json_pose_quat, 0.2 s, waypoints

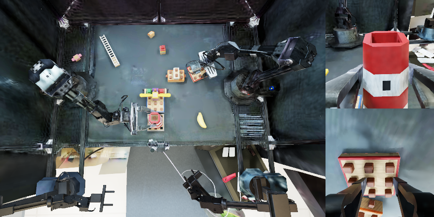R 88 -231 31, -9 25 -96, -93 -38 -1, 45. L -195 29 169, -1 -100 1, -100 1 1, 53. Camera -310 -5 1035, 19 -1 -98, -1 -100 1
{"right": {"position": [0.088, -0.231, 0.031], "rotation": [0.081, -0.823, 0.552, 0.108], "gripper": 0.045}, "left": {"position": [-0.195, 0.029, 0.169], "rotation": [0.507, 0.496, -0.498, 0.498], "gripper": 0.053}}

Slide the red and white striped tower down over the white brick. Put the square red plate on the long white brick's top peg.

{"right": {"position": [0.085, -0.232, 0.028], "rotation": [0.073, -0.825, 0.549, 0.111], "gripper": 0.034}, "left": {"position": [-0.191, 0.029, 0.163], "rotation": [0.504, 0.502, -0.494, 0.500], "gripper": 0.042}}
